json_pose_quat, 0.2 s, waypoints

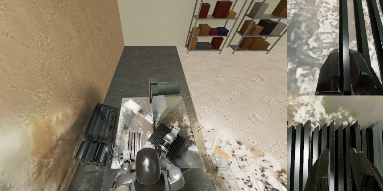R 350 -240 45, 43 -39 -81, -66 -75 1, 23. L 215 171 12, 81 3 -59, 3 -100 0, 12. Camera -53 14 1055, 66 1 -75, -1 -100 -3
{"right": {"position": [0.350, -0.240, 0.045], "rotation": [0.111, 0.891, -0.335, 0.285], "gripper": 0.023}, "left": {"position": [0.215, 0.171, 0.012], "rotation": [0.006, -0.890, -0.015, -0.455], "gripper": 0.012}}

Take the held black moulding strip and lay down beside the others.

{"right": {"position": [0.350, -0.240, 0.040], "rotation": [0.110, 0.893, -0.332, 0.284], "gripper": 0.024}, "left": {"rotation": [0.007, -0.890, -0.015, -0.455], "gripper": 0.025}}
